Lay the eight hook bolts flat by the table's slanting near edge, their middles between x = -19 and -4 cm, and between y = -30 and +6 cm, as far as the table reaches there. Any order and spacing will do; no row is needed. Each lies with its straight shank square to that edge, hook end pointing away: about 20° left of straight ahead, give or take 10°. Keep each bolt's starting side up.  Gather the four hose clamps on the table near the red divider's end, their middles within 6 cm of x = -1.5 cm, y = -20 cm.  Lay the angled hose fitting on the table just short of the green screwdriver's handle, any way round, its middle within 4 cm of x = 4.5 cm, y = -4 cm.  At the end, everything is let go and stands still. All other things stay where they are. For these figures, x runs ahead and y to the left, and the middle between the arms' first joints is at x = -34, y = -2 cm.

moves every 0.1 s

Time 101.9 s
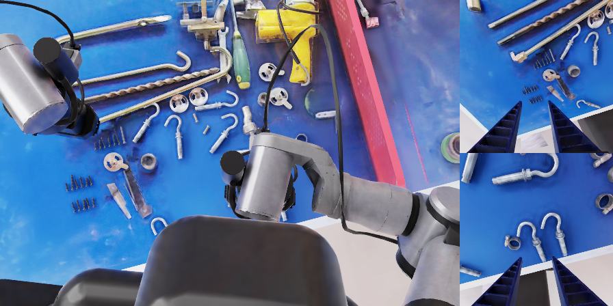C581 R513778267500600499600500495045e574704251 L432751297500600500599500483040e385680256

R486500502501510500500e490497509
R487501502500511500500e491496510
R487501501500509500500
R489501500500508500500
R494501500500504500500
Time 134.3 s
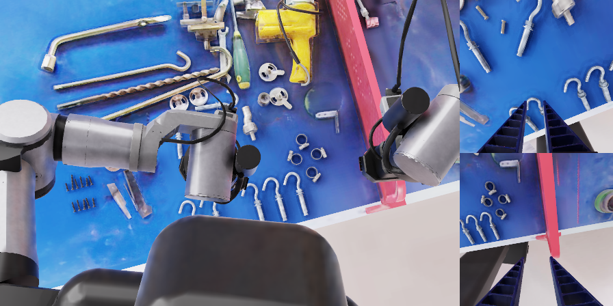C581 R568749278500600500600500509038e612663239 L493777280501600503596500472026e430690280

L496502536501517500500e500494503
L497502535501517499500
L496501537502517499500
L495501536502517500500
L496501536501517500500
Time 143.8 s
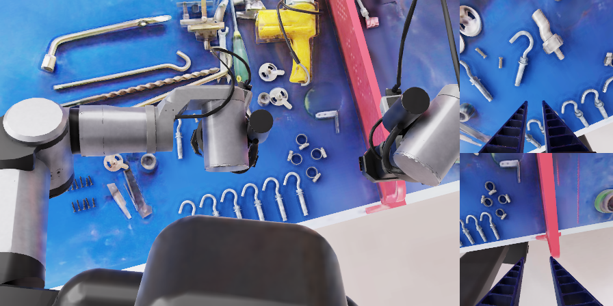C581 R568749278500600500600500509038e612663239 L497779290501600503594500466023e436690280

L495501516499509501500
L496501514499510500500
L497501513499509500500
L497500510499508501500
L498500507500504501500
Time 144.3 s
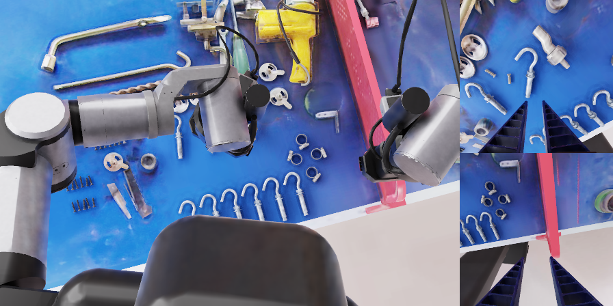C581 R568749278500600500600500509038e612663239 L496780297501600501588500452023e438688281

L499500505500505500500e501502499
L499501505499507500500
L499501505499507500500
L499500505500507501500
L499500506500507501500
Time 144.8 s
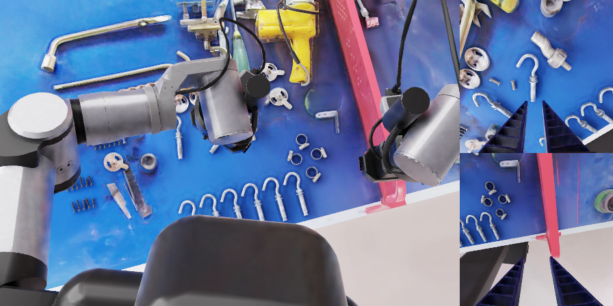C581 R568749278500600500600500509038e612663239 L495780299500600500581500442023e439688281

L499500504499505500500
L499500502
hold
hold
hold
L499510502
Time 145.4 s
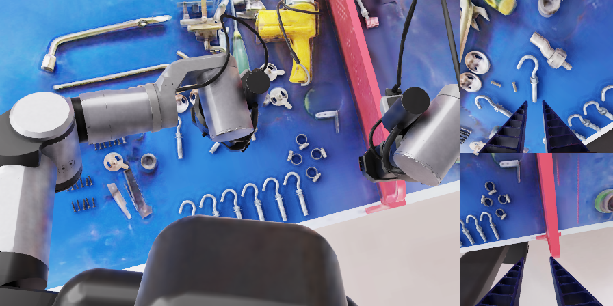C581 R568749278500600500600500509038e612663239 L495780300500600500580500440023e440688281

L499520502
L498523499
L499519498
L499513499
L499510499
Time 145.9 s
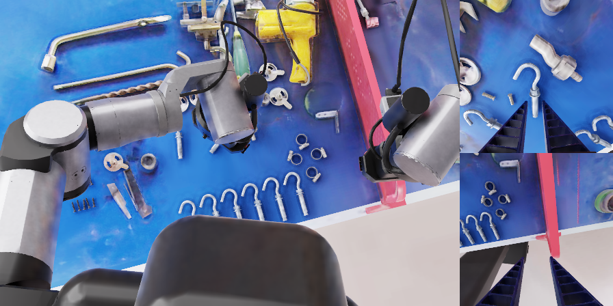C581 R568749278500600500600500509038e612663239 L495789300500600500580499440023e442692279

L499506499500500501476
L499503498500500501476
L499501499500500500490
L499501499500500500492
L499493499500500500492
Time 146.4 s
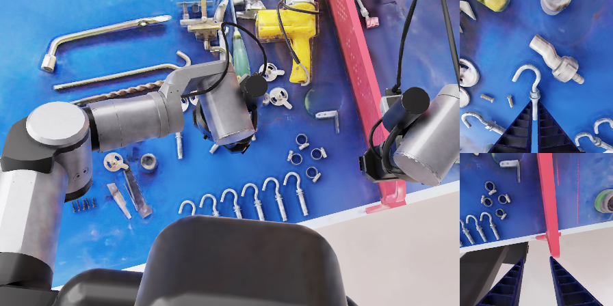C581 R568749278500600500600500509038e612663239 L495789300500600500580500440009e442692279

L499485499500500500492
L500473501
L501467501
L502478501
L502493500
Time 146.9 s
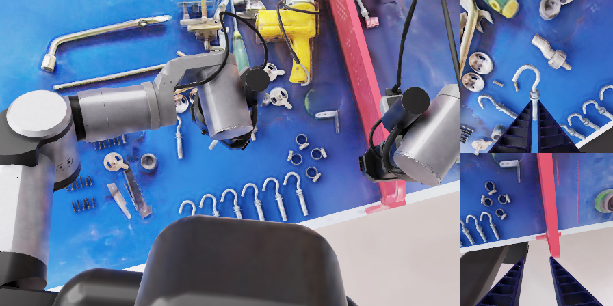C581 R568749278500600500600500509038e612663239 L495779300500600500580500440009e439687282

hold
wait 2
L500500492500492501492
L500500484500484501492
L501501479500482500492
L501502479500482499492
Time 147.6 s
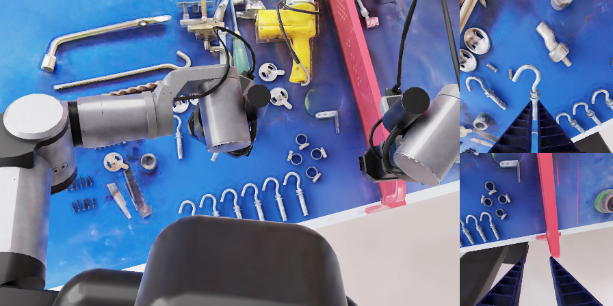C581 R568749278500600500600500509038e612663239 L495779294500600500591501460009e437689281

L502504479500482499492
L501505481499482500492
L501506484499482500492
L502508487500482500492
L502509488500482500492e498516488
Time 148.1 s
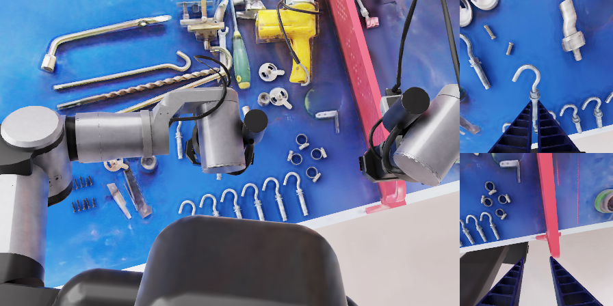C581 R568749278500600500600500509038e612663239 L495782287499600500600501493009e434694277

L501509491500482499492e498516488
L501509493499482499492
L501509496499482500492
L501509498500488500492
L501508499500494500492
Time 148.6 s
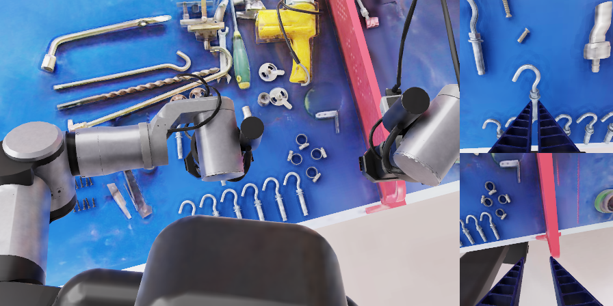C581 R568749278500600500600500509038e612663239 L495786285500600500598500521009e434700273

L501507499500497500492
L501506499500497500492
L500507499
L500507499500497500492
L500506499
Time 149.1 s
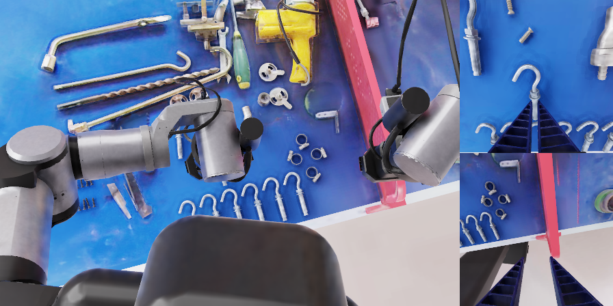C581 R568749278500600500600500509038e612663239 L495789285500600500597500526009e434701272

L500503499
hold
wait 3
L500501499500500500514
L500500499500500500511
L500500499500500500508
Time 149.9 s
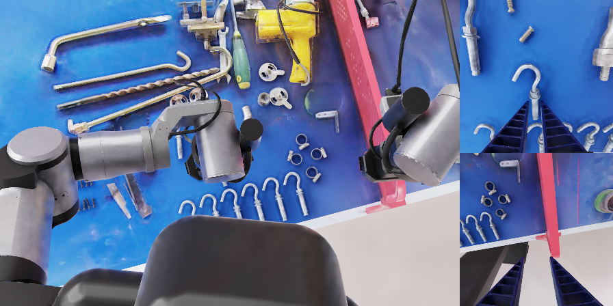C581 R568749278500600500600500509038e612663239 L495790284500600500597500526019e434701272

L500499500
L500488500
L499476501500501500500
L492473508500504499507
L484477513500505499507
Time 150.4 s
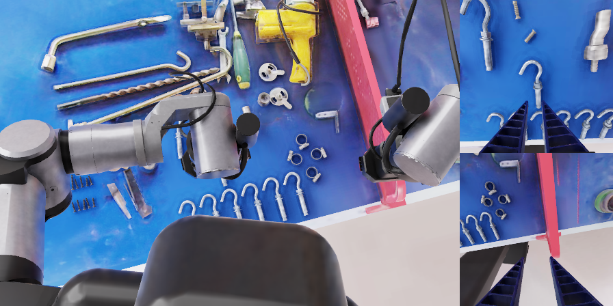C581 R568749278500600500600500509038e612663239 L493782286500600499597500523024e431698274

L476486517501505500500
L475492517501506500500
L475498516500505500500
L480499514500504500500
L484500512500503500500
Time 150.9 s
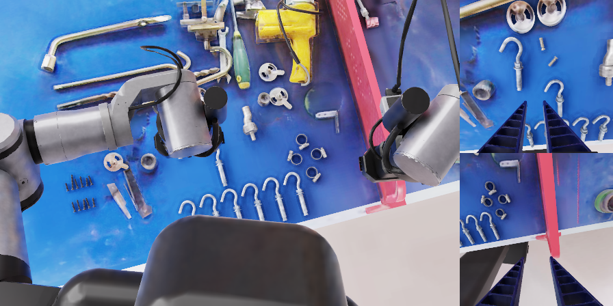C581 R568749278500600500600500509038e612663239 L481779293500600500599500513026e422694275

L491500507e494501497
L492500506500501500500e495502497
L492501505
L491501506500501500500
L493501504
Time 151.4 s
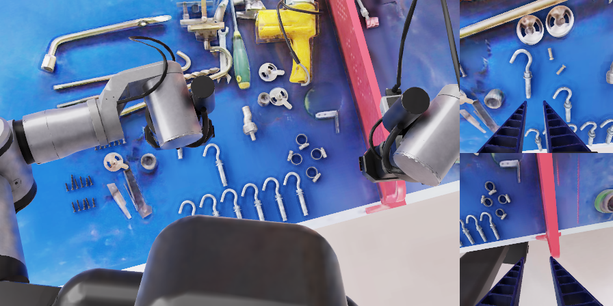C581 R568749278500600500600500509038e612663239 L477780296500600500599500511026e419693275

L494500503500501500500
L495500504
L495500504
L495500504500501499500
L496500503
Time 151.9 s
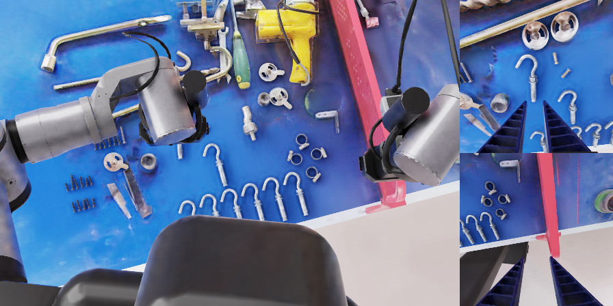C581 R568749278500600500600500509038e612663239 L475780298500600500600500509026e418693275

L497500501
L500500500
hold
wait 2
L500510501
L500520501
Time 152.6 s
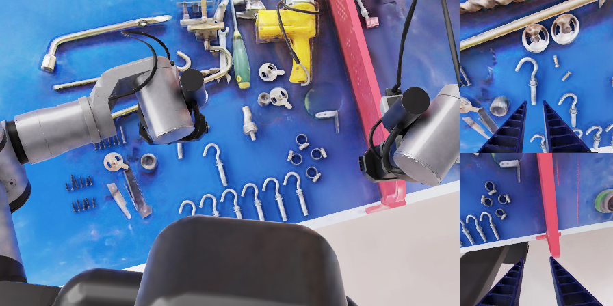C581 R568749278500600500600500509038e612663239 L475782299501600500600499509026e418693274

L498522499
L499519498
L499513499
L498509499
L499505500500501501474
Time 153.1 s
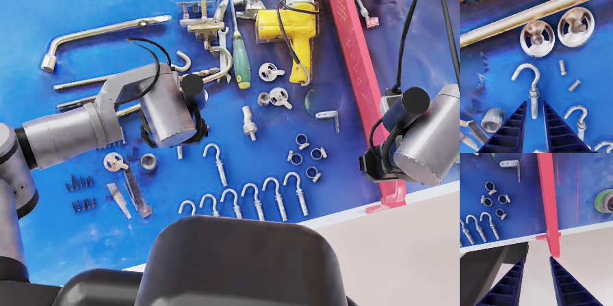C581 R568749278500600500600500509038e612663239 L474789298500600500600500509019e420696273

L499503499500501501474
L500501500500500500487
L499500500500500500492
L499492500500500500492
L499484500500500500492
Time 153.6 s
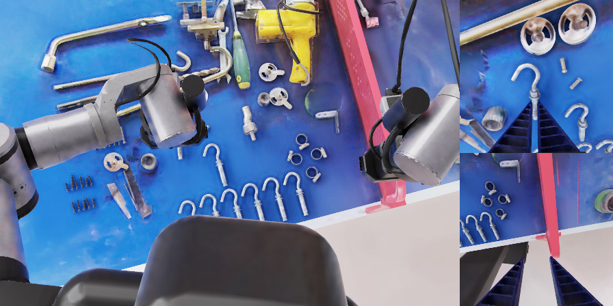C581 R568749278500600500600500509039e612663239 L474788298500600499600500508009e420696273

L500473502
L501466502
L501478502
L501492502e500501499
hold
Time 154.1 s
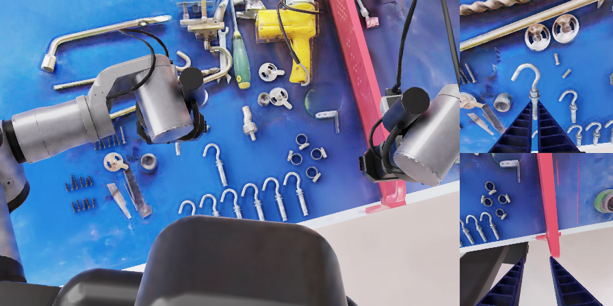C581 R568749278500600500600500509039e612663239 L474779298500600500600500509009e417693274

hold
hold
L507500489500497501492
L515499478500494500492
L520501470500494499492
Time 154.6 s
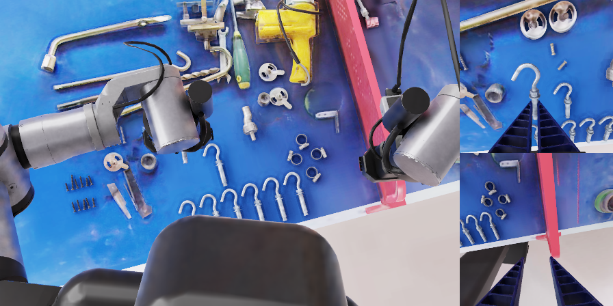C581 R568749278500600500600500509039e612663239 L478778293500600500599500515009e418695273

L518504471500494500492
L511503481
L508507486499498500492
L508511486500496501492
L510512483500496500492
